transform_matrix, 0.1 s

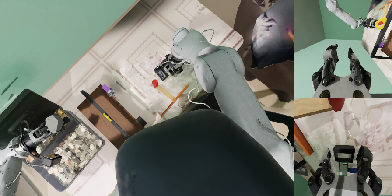R 447 -196 20, -16 21 -96, 94 33 -8, 84. L 316 288 331, 22 -97 12, 3 -12 -99, 29. Camera 190 20 1054, 15 -5 -99, -32 -95 0
right matrix: -0.298 0.942 -0.157 0.447 0.921 0.326 0.213 -0.196 0.252 -0.081 -0.964 0.020; gripper: 0.084
left matrix: -0.976 0.031 0.218 0.316 -0.220 -0.119 -0.968 0.288 -0.004 -0.992 0.123 0.331; gripper: 0.029

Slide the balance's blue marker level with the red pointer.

right matrix: -0.297 0.941 -0.160 0.446 0.920 0.327 0.215 -0.195 0.255 -0.083 -0.963 0.021
left matrix: -0.975 0.031 0.218 0.317 -0.220 -0.119 -0.968 0.288 -0.004 -0.992 0.123 0.331; gripper: 0.030
